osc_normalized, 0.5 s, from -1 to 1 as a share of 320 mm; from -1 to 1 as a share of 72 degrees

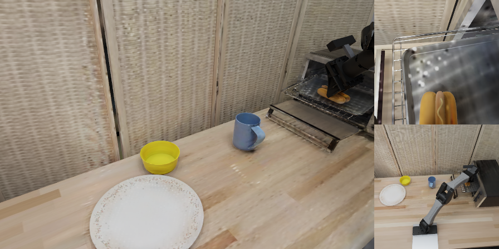R 394 -408 141, 66 -17 -73, -12 -99 11, 44. Camera -2 468 497, 71 -48 -52, -55 -84 2

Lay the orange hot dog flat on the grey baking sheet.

[0.002, -0.001, 0.005, -0.001, 0.002, 0.001, -0.63]
